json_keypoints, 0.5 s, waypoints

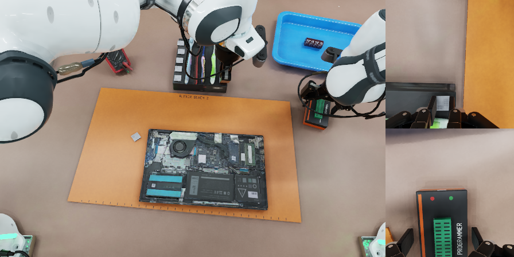R 403 -388 16, -1 0 -100, -32 -95 0, 85. L 488 -83 56, 0 0 -100, -100 5 0, 21. Camera -8 8 709, 43 1 -90, 2 -100 0
{"right": {"points": [404.0, -388.4, 136.3, 420.1, -338.6, 16.3, 386.6, -438.1, 16.4]}, "left": {"points": [488.6, -82.9, 175.8, 467.7, -82.0, 55.8, 509.1, -84.1, 55.7]}}

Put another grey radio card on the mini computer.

{"right": {"points": [401.8, -389.9, 137.5, 418.4, -339.9, 17.8, 384.3, -438.4, 17.3]}, "left": {"points": [487.5, -81.7, 177.5, 476.9, -81.2, 57.5, 497.2, -82.2, 57.5]}}
